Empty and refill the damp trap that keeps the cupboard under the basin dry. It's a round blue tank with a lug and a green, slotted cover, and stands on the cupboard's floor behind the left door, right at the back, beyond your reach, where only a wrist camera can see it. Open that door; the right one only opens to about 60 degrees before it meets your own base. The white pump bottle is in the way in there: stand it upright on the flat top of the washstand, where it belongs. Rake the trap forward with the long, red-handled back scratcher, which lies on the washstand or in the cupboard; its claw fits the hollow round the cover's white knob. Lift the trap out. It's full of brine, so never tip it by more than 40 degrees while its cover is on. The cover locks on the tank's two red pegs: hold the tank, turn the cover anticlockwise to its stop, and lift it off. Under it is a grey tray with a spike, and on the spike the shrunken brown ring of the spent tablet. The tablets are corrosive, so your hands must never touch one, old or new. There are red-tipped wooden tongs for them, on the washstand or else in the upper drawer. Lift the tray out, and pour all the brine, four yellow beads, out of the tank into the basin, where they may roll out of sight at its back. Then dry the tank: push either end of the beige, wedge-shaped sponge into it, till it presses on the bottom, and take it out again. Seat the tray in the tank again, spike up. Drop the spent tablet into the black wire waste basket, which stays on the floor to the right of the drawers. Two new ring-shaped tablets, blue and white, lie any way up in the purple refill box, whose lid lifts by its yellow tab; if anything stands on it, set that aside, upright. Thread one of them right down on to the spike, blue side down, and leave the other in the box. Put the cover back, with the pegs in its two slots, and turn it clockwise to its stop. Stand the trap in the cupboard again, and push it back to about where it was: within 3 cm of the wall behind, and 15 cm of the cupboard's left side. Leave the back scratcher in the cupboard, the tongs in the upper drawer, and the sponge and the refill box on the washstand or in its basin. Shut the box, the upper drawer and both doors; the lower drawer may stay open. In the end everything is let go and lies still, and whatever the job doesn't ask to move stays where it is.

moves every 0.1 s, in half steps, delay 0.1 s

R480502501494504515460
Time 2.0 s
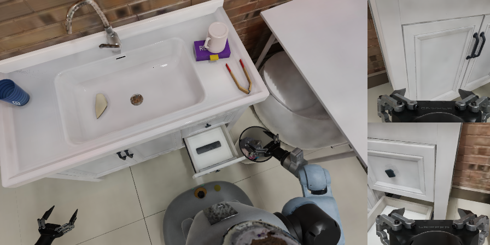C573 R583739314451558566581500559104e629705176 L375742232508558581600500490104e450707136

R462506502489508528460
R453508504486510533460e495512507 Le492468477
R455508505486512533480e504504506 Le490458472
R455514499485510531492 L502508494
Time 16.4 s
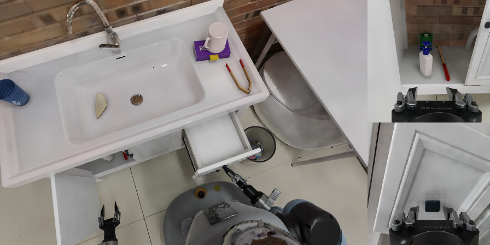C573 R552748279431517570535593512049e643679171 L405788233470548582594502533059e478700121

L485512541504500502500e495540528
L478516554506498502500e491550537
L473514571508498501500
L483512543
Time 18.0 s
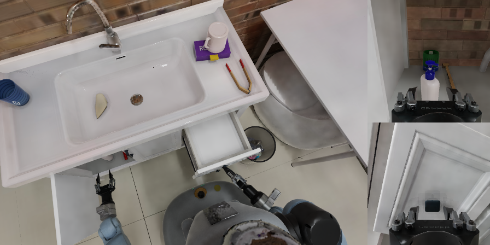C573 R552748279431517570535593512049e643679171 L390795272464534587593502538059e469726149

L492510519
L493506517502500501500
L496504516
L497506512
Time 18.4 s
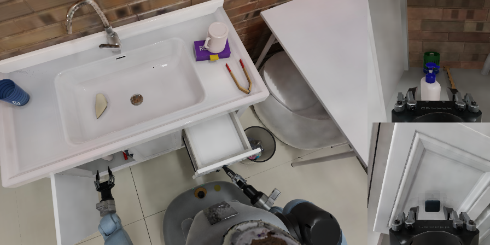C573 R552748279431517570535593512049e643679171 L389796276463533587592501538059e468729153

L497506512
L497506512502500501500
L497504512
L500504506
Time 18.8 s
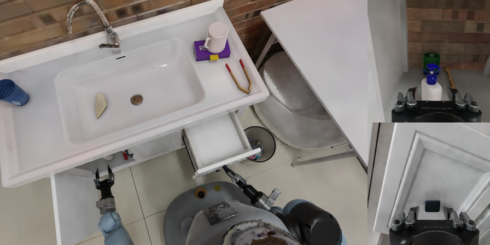C573 R552748279431517570535593512049e643679171 L388797278463532587592501538059e467729156

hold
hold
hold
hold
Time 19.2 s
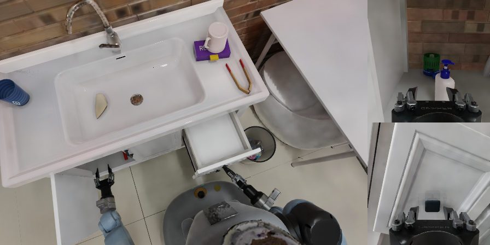C573 R552748279431517570535593512049e643679171 L388797279463531587592501539059e467730156

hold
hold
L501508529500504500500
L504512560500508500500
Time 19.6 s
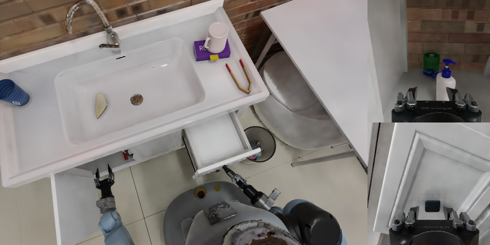C573 R552748279431517570535593512049e643679171 L388798280464532588593501538059e466730157

L501510576500508500500
L498506547
L501508546500506500500
L503514557500508500500
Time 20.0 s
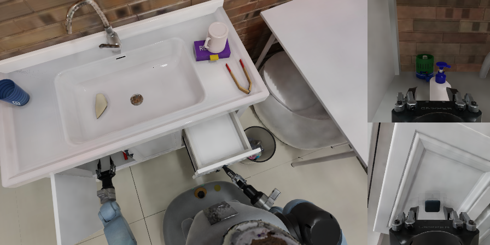C573 R552748279431517570535593512049e643679171 L389800291468532589594501533059e463733166

L500510574502510501500
L499506545
L495510543500504500500
L493518553
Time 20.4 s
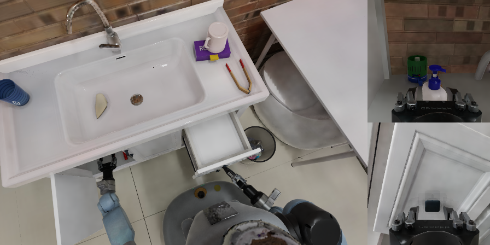C573 R552748279431517570535593512049e643679171 L389802303473531591596501528059e459734176

L492512566500504500500
L496510546
L493510534
L492512529
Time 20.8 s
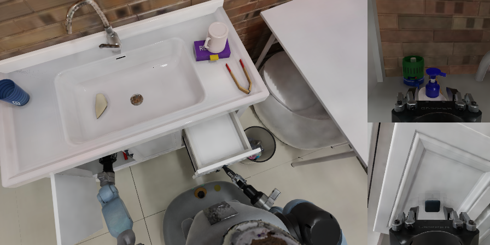C573 R552748279431517570535593512049e643679171 L388804313475532591597501526059e456735186

L496506520
L498502506500500500460
L500502500500500500460
L500502500500500500460
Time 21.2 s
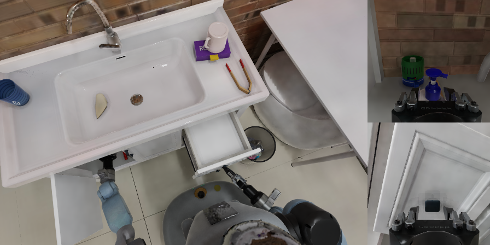C573 R552748279431517570535593512049e643679171 L387805316475532591597501526040e455735190

L500500500500500500470
L500500500500500500471
L500500500500500500471
L500488500
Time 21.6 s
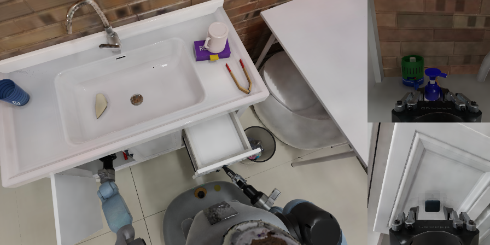C573 R552748279431517570535593512049e643679171 L387805316475532591597501526030e455735190

L500474500
L498464499
L492454503
L491464505
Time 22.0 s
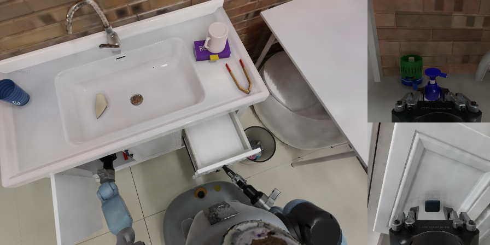C573 R552748279431517570535593512049e643679171 L388803315476533591597501526030e455735187

L494478504
L493488501
L493488501
L492488503
L492488503
L492488503
L492488503
L492488503
L495488502
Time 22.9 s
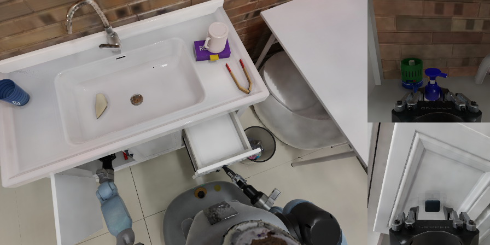C573 R552748279431517570535593512049e643679171 L388801316475533591597501526030e455735186

L497490503
L497496501
hold
hold
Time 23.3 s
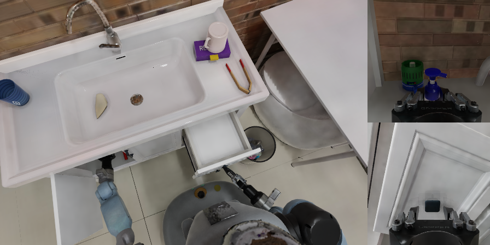C573 R552748279431517570535593512049e643679171 L387800316475532591597501526030e455734184

L512470466
L526440431
L534424412497500501490
L538420416
L537414420
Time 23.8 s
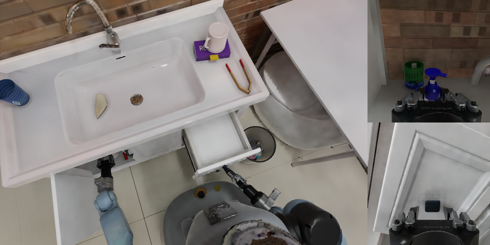C573 R552748279431517570535593512049e643679171 L392789303474534591596501527030e459732168

L538420418497500501490
L537422416
L538420418e549458412
L537422416498500499490e554454416
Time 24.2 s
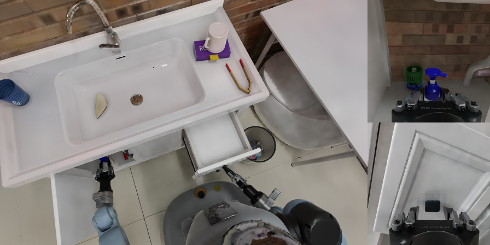C573 R552748279431517570535593512049e643679171 L398774286474535590596501527030e466724148

L537422416
L534416421
L535412426497502501490
L531404439497506501490
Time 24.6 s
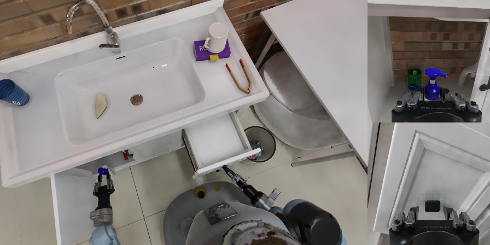C573 R552748279431517570535593512049e643679171 L405758270474536590596501527030e475714132

L527394450499510502490
L521388465501514503490
L516386476501518503490
L513384484501518503490
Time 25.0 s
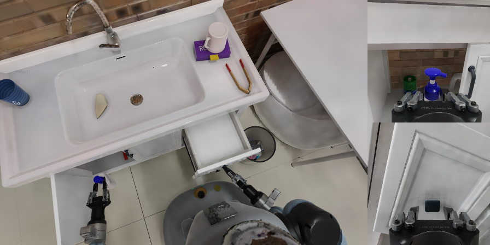C573 R552748279431517570535593512049e643679171 L410737261482536592598500520030e477702122

L509384484499518502490
L510384487499518502490
L508384486501518503490e468476493
L510386487501518503490e465474495
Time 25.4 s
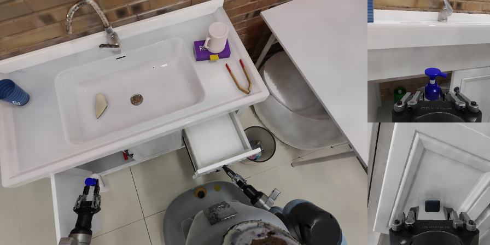C573 R552748279431517570535593512049e643679171 L412713258494535594600500506030e471695119

L505386487501516503490
L508388486501518503490
L506388485501518503490e449444492
L500390485501516503490e445432491
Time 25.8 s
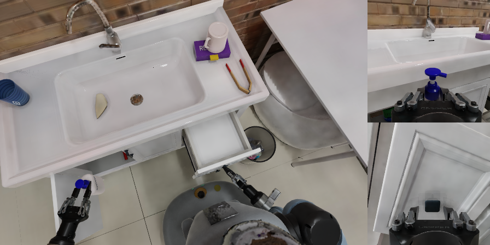C573 R552748279431517570535593512049e643679171 L415689256507533594600501492030e462689119

L502394484499516502490
L502390484500516500490
L500386485500514500490e446440506
L490388498502512501490e439428512
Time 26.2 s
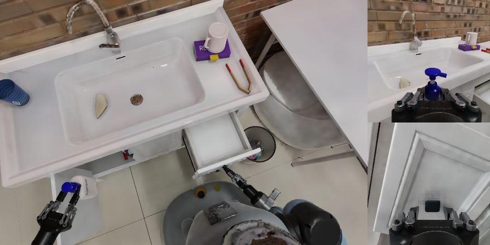C573 R552748279431517570535593512049e643679171 L417666254520532593598501479030e451679120

L485392511502512501490
L471424534503506499490
L461452549e445452529
L460470555503498499490e453448526
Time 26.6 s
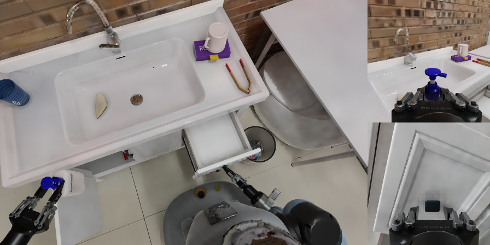C573 R552748279431517570535593512049e643679171 L415647258527530592596502472030e438669125

L474484532
L471496534501496498490
L462498549503494497490e472466521
L459502563503494497490e467460528
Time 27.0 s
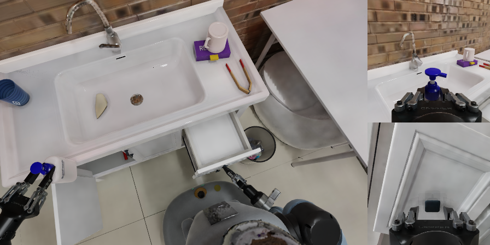C573 R552748279431517570535593512049e643679171 L409644267525528593596502473030e431662129

L469508539
L471502538501496498490
L462498551503494499490
L459502563503494499490e465480538
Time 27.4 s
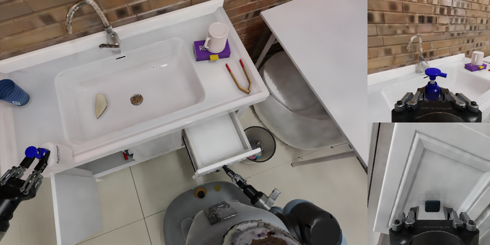C573 R552748279431517570535593512049e643679171 L403644278522527594597502476030e425657134

L471502540e480480522
L470504537501494498490
L462500551503492499490
L459502563503494499490
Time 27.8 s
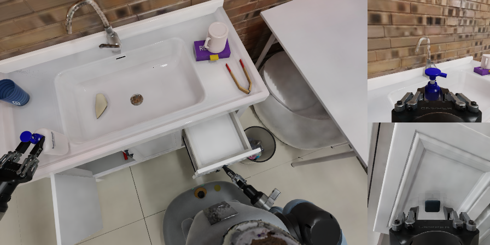C573 R552748279431517570535593512049e643679171 L397644288519525595598502480030e419655141

L471502540
L467506538501494498490
L460506551501492498490
L459510563501492498490
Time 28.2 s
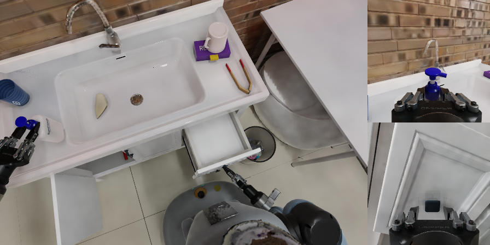C573 R552748279431517570535593512049e643679171 L392645298516524596599502483030e414655149

L471506540501494498490
L469510539500494500490
L462510551500492500490
L461516564498492499490
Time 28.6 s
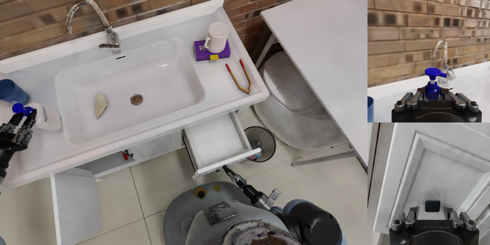C573 R552748279431517570535593512049e643679171 L386646308512523597599502487030e409655157

L471510540498494499490
L469512539498492499490
L462516549496490498490
L464522561496492498490
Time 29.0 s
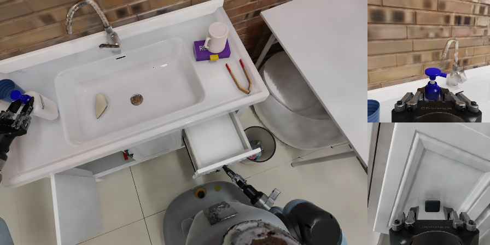C573 R552748279431517570535593512049e643679171 L381648319508524597600501492030e406655166

L471514540498494499490
L467514538498492499490
L462516551497490501490
L462522562496490500490
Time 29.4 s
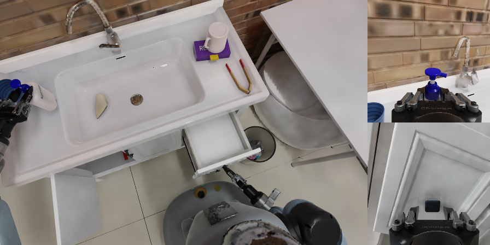C573 R552748279431517570535593512049e643679171 L375650329503525597600501496030e403655176

L471516538496494498490
L468514537496492498490
L460516551498490499490
L464518563497492501490
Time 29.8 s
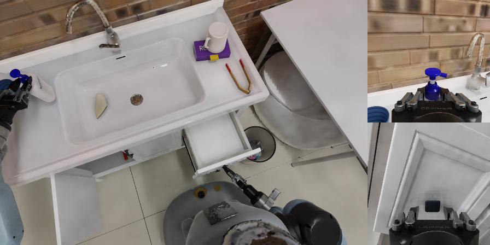C573 R552748279431517570535593512049e643679171 L370653339498527596600501501030e401655186

L471514538497494501490e499486540
L466512536496492498490e499482539
L458510550498490499490
L462514560498490499490
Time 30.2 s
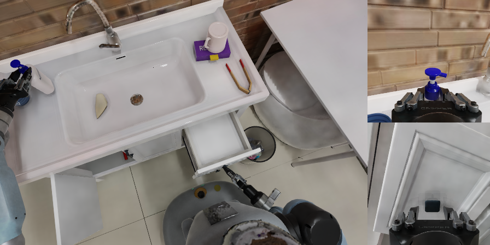C573 R552748279431517570535593512049e643679171 L365656349494529596600501506030e401653196

L469514539497492501490
L469512528497492501490
L472510527498494499490
L477508530498494499490
